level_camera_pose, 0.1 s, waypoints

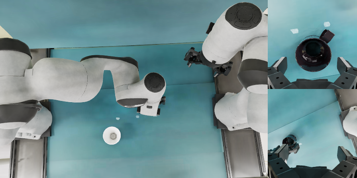R 239 780 268, 1 100 -2, 92 -2 -39, 85. L 67 1079 211, -1 100 0, -99 -1 14, 85. Camera 1180, 0 97 24, 100 0 0
R560695317501600498592498461085 L517770303499600500401499514085

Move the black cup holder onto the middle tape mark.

R560695317501600498593498462085 L517777303500600500401500513085
